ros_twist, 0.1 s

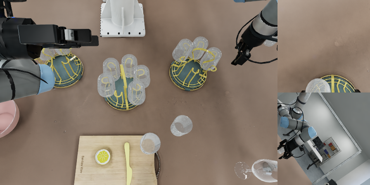R 594 -65 539, 1 100 0, 58 -1 81, 87. L 425 455 228, -5 5 -100, 89 -44 -7, 79. Camera 834 -16 815, -40 9 -91, 7 100 7

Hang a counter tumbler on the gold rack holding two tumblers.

right_twist: {linear: {x: 0.000, y: 0.000, z: 0.000}, angular: {x: 0.00, y: 0.00, z: 0.00}}
right_gripper: {position: 0.088}
left_twist: {linear: {x: 0.048, y: 0.382, z: -0.040}, angular: {x: 0.06, y: 0.00, z: 0.34}}
left_gripper: {position: 0.079}
